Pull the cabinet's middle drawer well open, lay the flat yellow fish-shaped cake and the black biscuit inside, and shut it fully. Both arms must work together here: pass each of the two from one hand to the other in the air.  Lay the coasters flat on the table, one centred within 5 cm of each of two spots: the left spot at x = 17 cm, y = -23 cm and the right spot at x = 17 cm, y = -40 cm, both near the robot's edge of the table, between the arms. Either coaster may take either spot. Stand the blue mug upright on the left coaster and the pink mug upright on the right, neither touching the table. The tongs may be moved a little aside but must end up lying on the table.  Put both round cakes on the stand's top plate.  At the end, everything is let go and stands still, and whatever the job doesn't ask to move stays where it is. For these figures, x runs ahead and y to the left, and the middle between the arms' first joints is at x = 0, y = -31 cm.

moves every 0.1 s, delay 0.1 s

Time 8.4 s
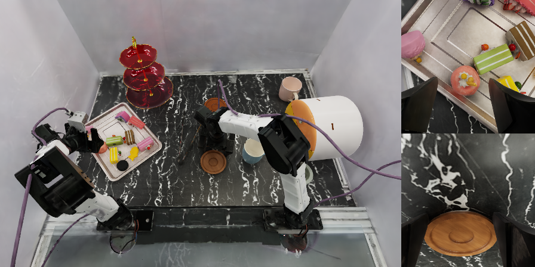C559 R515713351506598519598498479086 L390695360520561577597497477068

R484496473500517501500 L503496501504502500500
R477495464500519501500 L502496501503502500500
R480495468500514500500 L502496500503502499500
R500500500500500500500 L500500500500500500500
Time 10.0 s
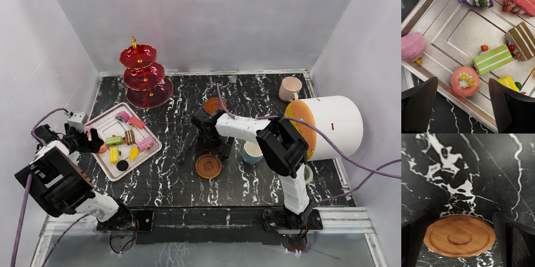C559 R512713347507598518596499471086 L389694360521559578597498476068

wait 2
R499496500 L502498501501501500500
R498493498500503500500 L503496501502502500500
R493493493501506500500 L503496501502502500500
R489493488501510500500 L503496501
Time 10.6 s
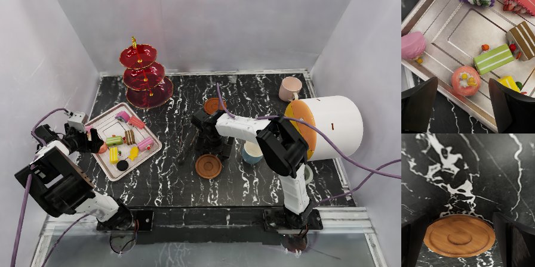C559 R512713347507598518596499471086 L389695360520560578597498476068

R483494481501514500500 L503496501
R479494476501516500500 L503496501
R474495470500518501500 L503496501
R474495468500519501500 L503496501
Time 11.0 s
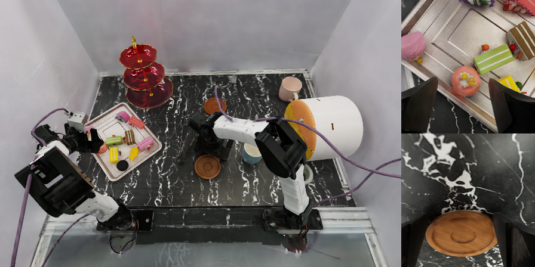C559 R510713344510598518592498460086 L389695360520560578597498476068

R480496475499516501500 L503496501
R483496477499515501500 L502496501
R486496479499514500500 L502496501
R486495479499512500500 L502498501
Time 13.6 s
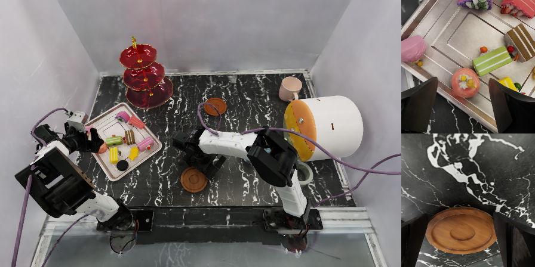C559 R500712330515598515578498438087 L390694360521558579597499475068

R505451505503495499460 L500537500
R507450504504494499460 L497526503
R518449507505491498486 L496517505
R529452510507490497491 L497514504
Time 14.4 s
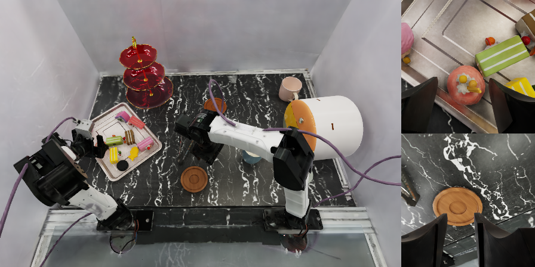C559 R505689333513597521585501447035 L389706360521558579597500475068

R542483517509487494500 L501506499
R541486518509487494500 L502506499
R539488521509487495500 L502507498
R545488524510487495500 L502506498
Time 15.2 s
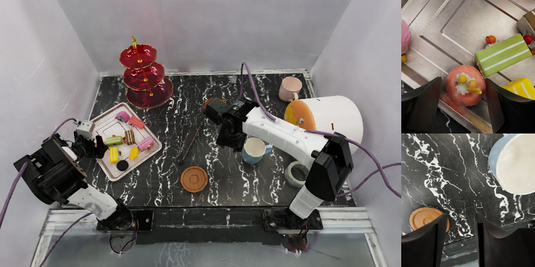C559 R528680341513594532593499464035 L390708360521558579597499475050

R537489522510489496500 L500499500500500500460
R530498521510490497500 L500499500500500500460
R525510519509490497500 L500499500500500500460
R520514516507492497500
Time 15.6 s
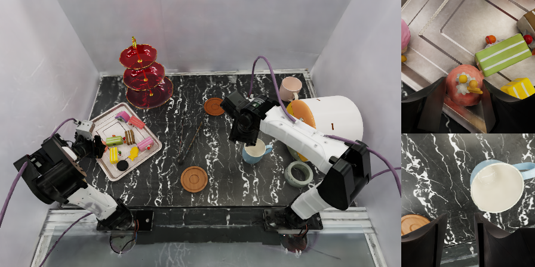C559 R539678345512592537596499472035 L390708360521558579597498476044

R513507515507495498500
R503498514508496500500 L500487500
R500496511507497501500 L500475500
R502497509506498500500 L502460502
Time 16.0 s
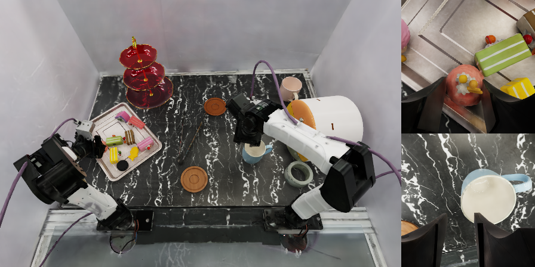C559 R542682347512591539597497476035 L390708360521558579597498476044

R503497508506499500500 L503448506
R503497507505499500500 L503449507
R503498506504500500500 L514457511501498500490
R503499505 L523466514499496499490
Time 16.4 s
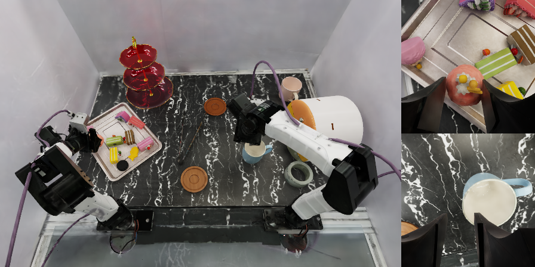C559 R542681348511590542598499478035 L390695362521556580597500475044

R502501503 L529469518499493499490
L518474515499492501490
L513473516500490502490
L510471518501488502490
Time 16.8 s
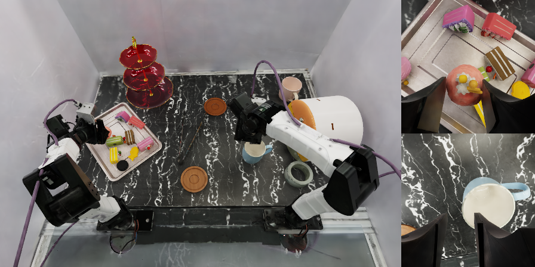C559 R543681349511589544597499478035 L401687366523556580597496475044

L515465524502488503490
L511466522503490504490
L508463523504488505490
L508464523504487504490
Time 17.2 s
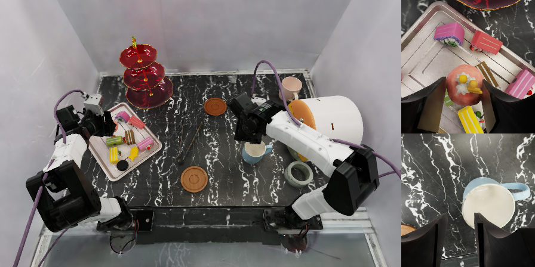C559 R543681349511589544597499478035 L409682371520556580598495479044

L514461526504487504490
L511465521504489504490
L509464520504487504490
L508464520504486504490
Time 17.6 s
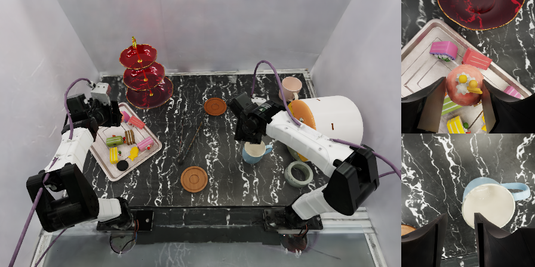C559 R543681349511589544597499478035 L416675378515556582599496484044

L515460524504486504490
L511464521505489504490
L508467521504487503490
L508472520502486503490
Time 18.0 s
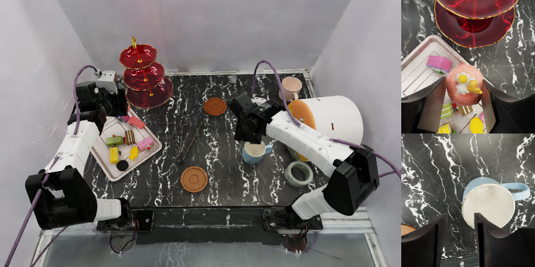C559 R543681349511589544597499478035 L424665383511553584599497489044

L514469524502486503490
L512471520503489503490
L509470520504488503490
L508470520503486503490
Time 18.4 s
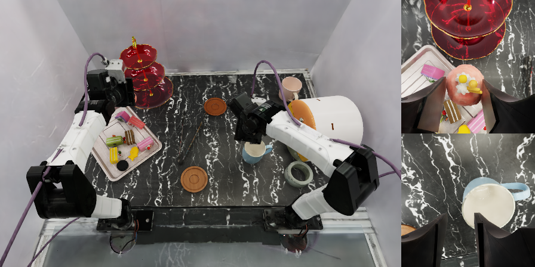C559 R543681349511589544597499478035 L431659389507553585600498494044

L514466524503486503490
L513470520504488503490
L509470519504487502490
L506470520504485503490
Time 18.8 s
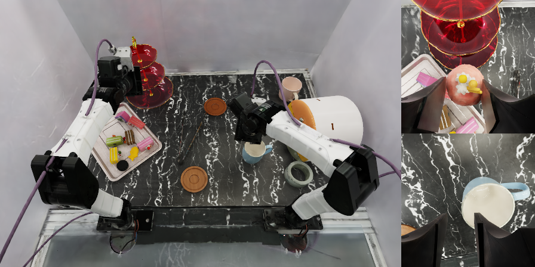C559 R543681349511589544597499478035 L438652396502552586600498499044

L511465526504485503490
L510469520504487503490
L505470521504487503490
L499471524503486503490
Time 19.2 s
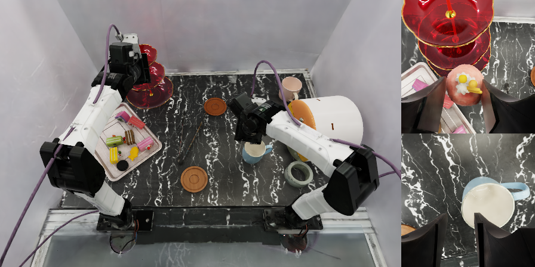C559 R543681349511589544597499478035 L445645403496550586600498506044

L501466532504486503490
L500473524503488503490
L493480524502489503490
L485486524502489503490
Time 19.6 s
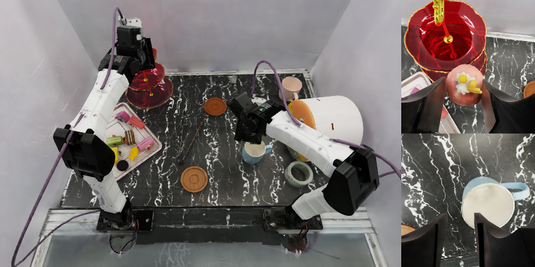C559 R543681349511589544597499478035 L448638413490548587599498512044

L482485529503489503490
L483488525502490503490
L481493519502491503490
L480494515502491503490
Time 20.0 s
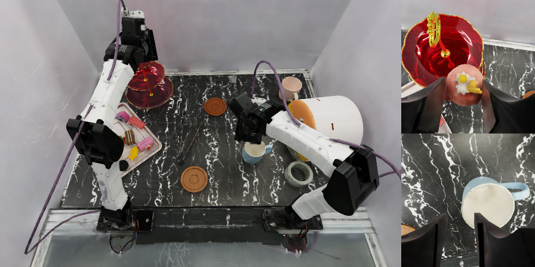C559 R543681349511589544597499478035 L448636421488548587599498515044

L480496512502492503490
L482494512503493503490
L483494511503493503490
L484493510503494503490
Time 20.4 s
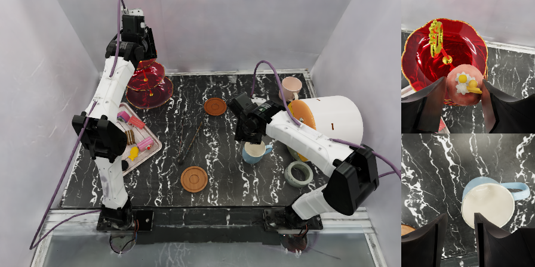C559 R543681349511589544597499478035 L446638425486549586599498517044

L485492510504494503490
L486492510504494503490
L486492508504495503490
L487490507504495503490
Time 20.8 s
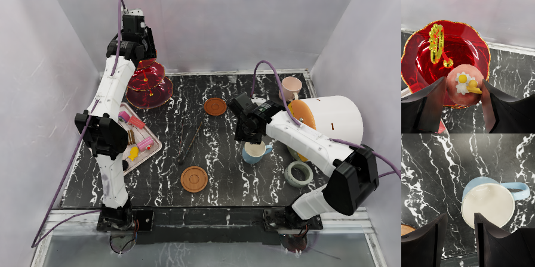C559 R543681349511589544597499478035 L446640427485550586598498518044

L487489505504495503490
L488488504504495503490
L488488503504495503490
L488488503504495503490
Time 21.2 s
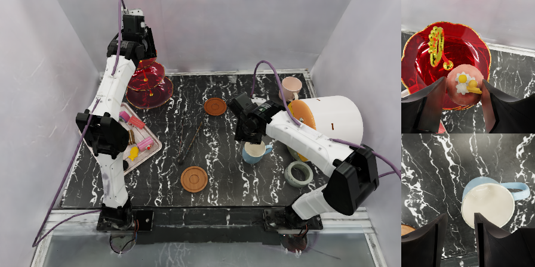C559 R543681349511589544597499478035 L445640428485549586598498518043

L488488503504495503490
L489489503504496503490
L491492502503496502490
L494495502502498502490
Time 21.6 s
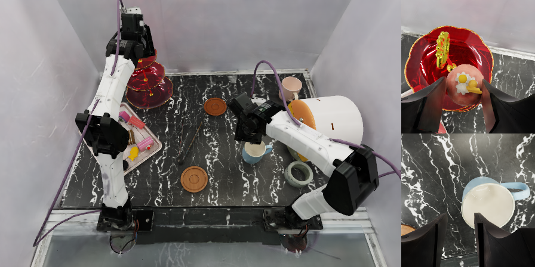C559 R543681349511589544597499478035 L443638428482548586598499521043

L498496502
L500496502
L501498501
L501499501
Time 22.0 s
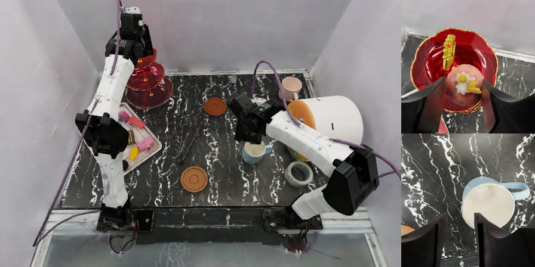C559 R543681349511589544597499478035 L442637429480546586597500523043

hold
hold
L501501499
L501502499
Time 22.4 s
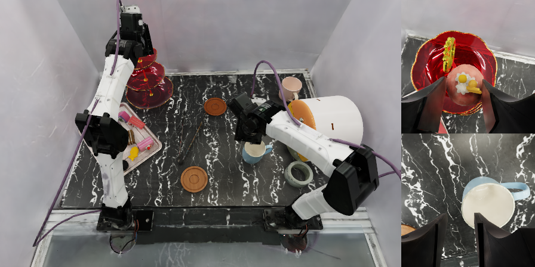C559 R543681349511589544597499478035 L442637429480545587597500522043

L501502499
L501502499
L501502499
L501502499
R501511502 L502509504
R501523503 L502516510
R500529504 L502522510
R498526507 L502525509
R495517510503500502500 L502529506
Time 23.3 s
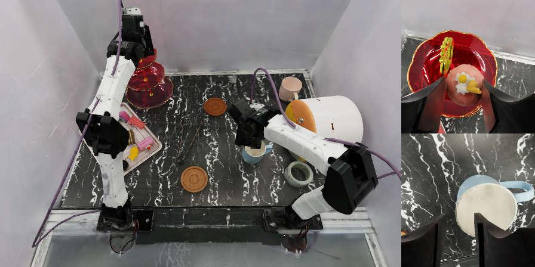C559 R544688347513590541597496478035 L442640431480546587597500522043

R495512511504500503500 L501522504
R495506511504500502500 L501504503504501499490
R497503509504500502500 L501488502506501498490
R497499508503500502500 L503486498503501499490
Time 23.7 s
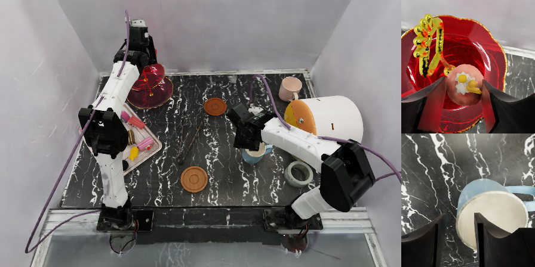C559 R544693348513590541597496478035 L442651433479548585597501523043

R498498507503500502500 L503486496
R499497506502500501465 L503486496
R499498505502500501465 L503486496
R500498504502500501479 L503486496
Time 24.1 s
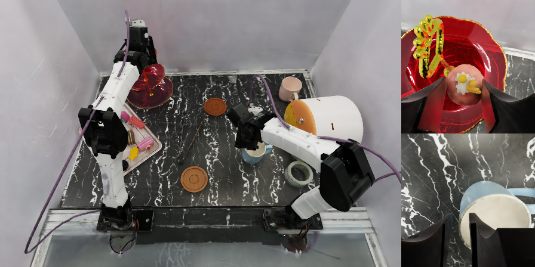C559 R543693349512590542597498477014 L442651433479548585597501523043

R500498503 L502487496
R500497503 L502489497
R500497503 L501493498
R500485503
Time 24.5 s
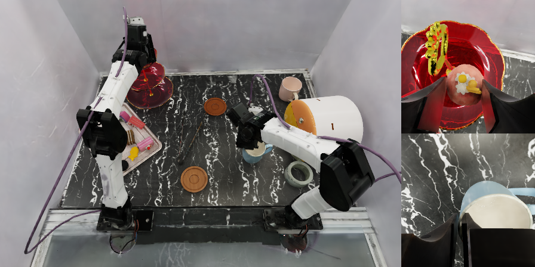C559 R543693349512590542597498477006 L442648432480546586597500523043

R500473503
R491466497502496500496
R481460493502493500496
R469468485501489500496 L500502501
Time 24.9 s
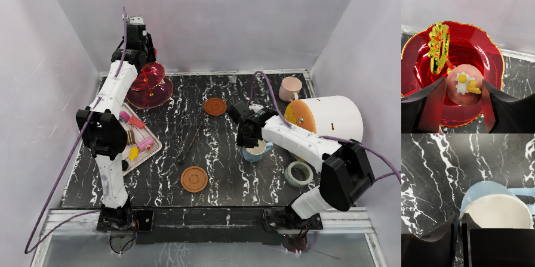C559 R542690350511590543597499477006 L442647431480546586597500523043

R461477477501485499496 L500503501
R459485474500485499496 L500503501
R460490475500485498496 L500503501
R459490478500486498496 L500503501
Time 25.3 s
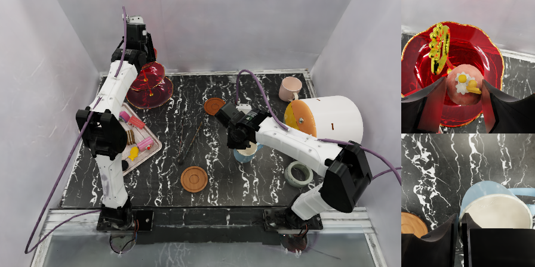C559 R529685343503590544600499495006 L442647431480546586597500523043

R459490480501487499496 L500503501
R457490480501487500496 L500503501
R458490479502487500496 L500503501
R458490479501487500496 L500503501
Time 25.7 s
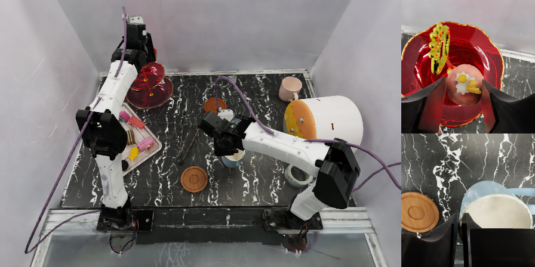C559 R518685337497590544600499508006 L442647431480546586597500523043

R457490479501487500496 L500503501
R457489479501486500496 L500503501
R458489478501486500496 L500503501
R457489477501485500496 L500503501
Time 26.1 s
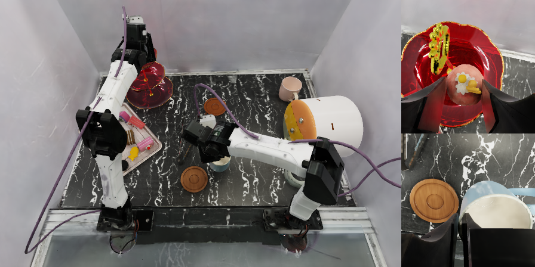C559 R505685331491590543598499522006 L442647431480546586597500523043

R459490477501485499496 L500503501
R463490478501486499496 L500503501
R471491481501488499496 L501503501
R478491483500489499496 L500503501
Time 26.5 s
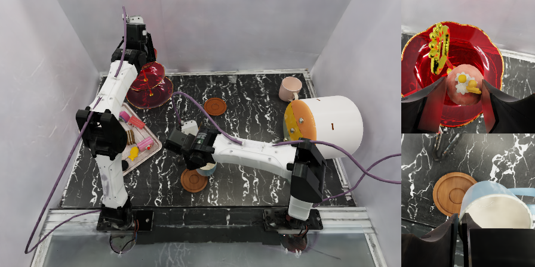C559 R493684326485589542594499534006 L442647431480546586597500523043

R482490486500491499496 L500503501
R483490488500492499496 L500502501
R484490488501492500496 L501503501
R486491488501493500496 L500503501
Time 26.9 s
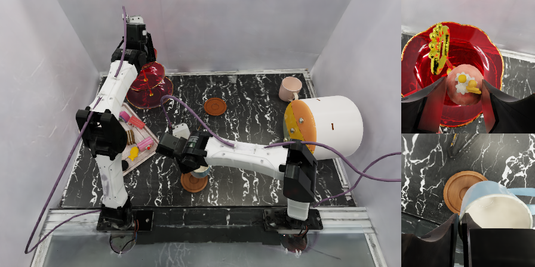C559 R487684323483590541592499540006 L442647432480546586597500523043

R488491488501493500496 L500503501
R487490489501494500496 L500503501
R486489489500494500496 L500503500
R488489490500494500496 L500503500
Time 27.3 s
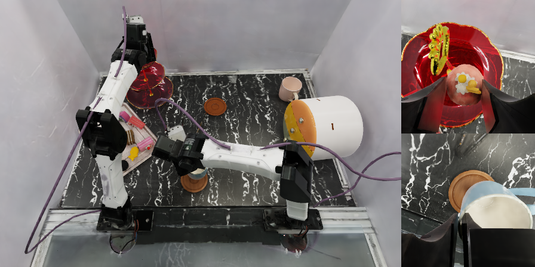C559 R485685322482589541590499543006 L442647432480546587597500523043

R491490491500495500496
R495491492500496500496
R496491492501496500496
R496491492501496500496
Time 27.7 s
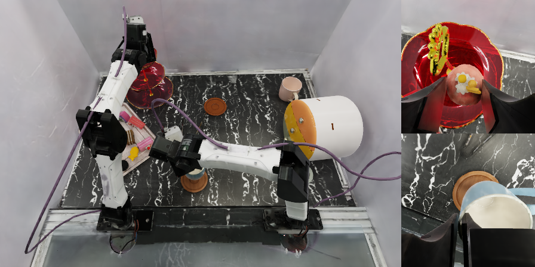C559 R483684321481590540589499545006 L442647432480546587597500523043

R496491493501497500496
R496491494
R498493497
R501498500
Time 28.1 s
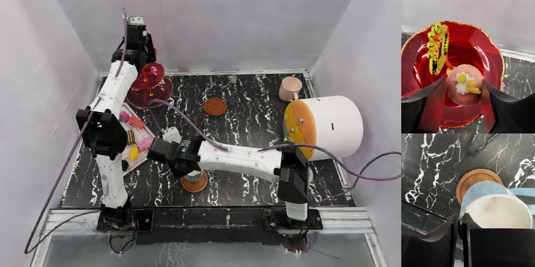C559 R482682319479589540588499548006 L442648432480546586597500523043

R502501501
R502501501
hold
hold
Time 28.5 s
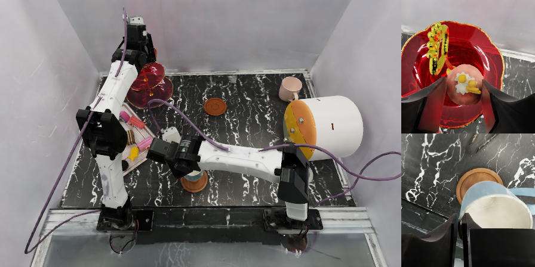C559 R482682319479589540588499548006 L442648432480546586597500523043

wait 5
R500508500 L500500500500500500525
R499515499 L500500500500500500525
R499521499 L500500500500500500524
R499524499
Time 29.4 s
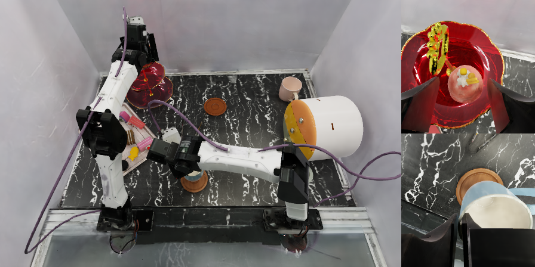C559 R482683319480590540588499548006 L442648432480546586597500523065

R498522499
R496519500
R496514500 L501490493
R496509500 L503480486
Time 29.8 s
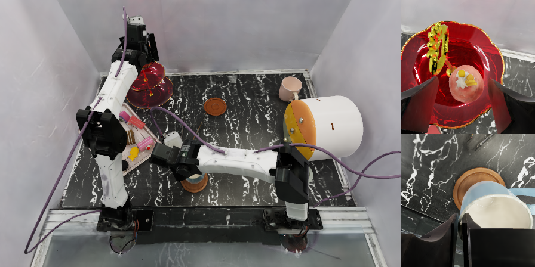C559 R483689319481590539588498548006 L442648432480546586597500523067

R497506500 L503472475
R498505499 L503463463499501500500
R499505499 L504457461
R500505499500500500526 L501467455498504499500
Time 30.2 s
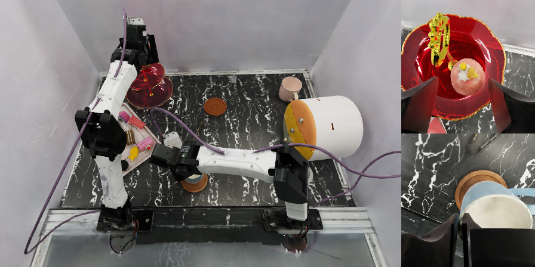C559 R482690319479589540588499548006 L442646428480549585597502522067

R500505499500500500526 L497486452495505499500
R500504498500500500522 L493507449489507500500
R501504497 L494510459490506500500
R502503497 L494509462491507501500
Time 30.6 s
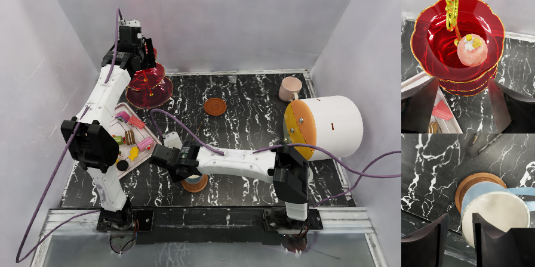C559 R482690319479589541588498548030 L442644416484553583598502518067

R501502498 L490508460492507501500
R501502498 L488511454491508501500
R501501498 L489503461494507500500
R501501498 L490502462494507500500
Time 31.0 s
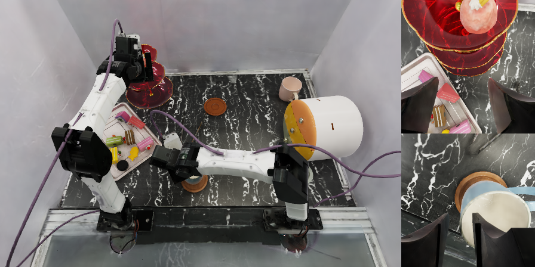C559 R482691319479589541588498548030 L440652405488562577599504512067

L492506462493508500500
L491514456490509501500
L492510462492507501500
R500495499 L492510461492507501500
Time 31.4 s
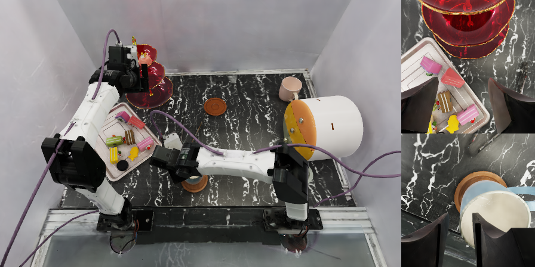C559 R482691319480589541588498548030 L438657395493568573600504506067

R500489499 L492511460492508501500
R500484499 L490515455490509500500
R500482500 L491511461491507500500
R498478500 L492511461491508500500
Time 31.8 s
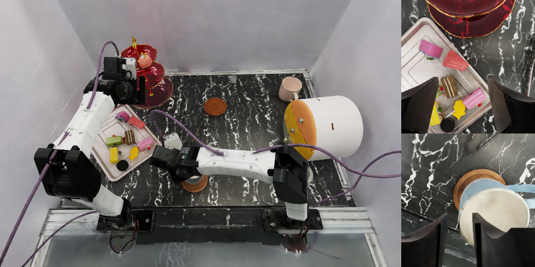C559 R482690318480589540588497548030 L435663385497575567600505499067

R499477500 L494514460491509500500
R499475500500500502500 L492519454489509501500
R499477500 L493514460491508501500
R500475500 L494514461490508500500
